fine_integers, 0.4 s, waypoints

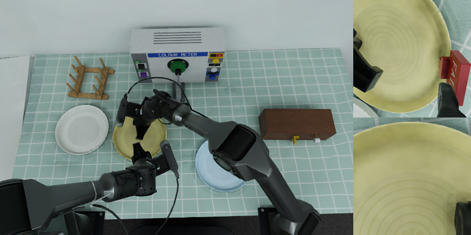R 331 151 17, 11 43 -89, 99 -16 5, 0. L 178 108 69, 37 12 -92, -87 -30 -39, 27. Camera 3 -5 858, 38 2 -92, 0 -100 -2
33068,15097,1683,-21400,-18447,-5492,0,17840,10818,6923,-22719,16271,-3384,2710

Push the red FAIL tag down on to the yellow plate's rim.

31638,14009,-787,-21526,-18696,-4374,0,16160,13454,8546,-26112,12776,-3601,2812
